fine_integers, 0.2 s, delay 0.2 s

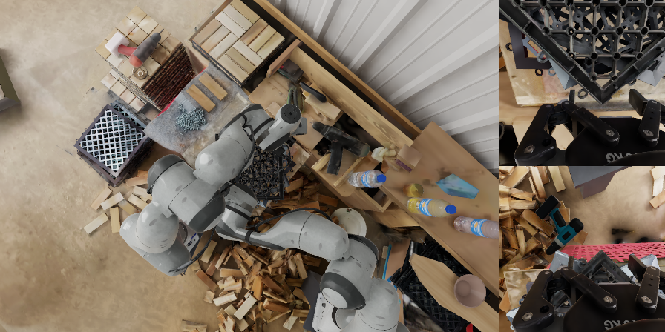R 201 283 50, -16 6 -99, 34 94 0, 82. L 566 152 49, -1 0 -100, 34 94 -1, 82. Camera 283 176 1282, 8 3 -100, 41 -91 0
20111,28340,5023,-5208,-29321,-425,8155,56574,15217,4852,-5449,-30821,101,8161

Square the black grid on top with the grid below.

20615,28299,4313,-5242,-29325,-509,8121,56138,15466,3991,-5462,-30854,84,8160
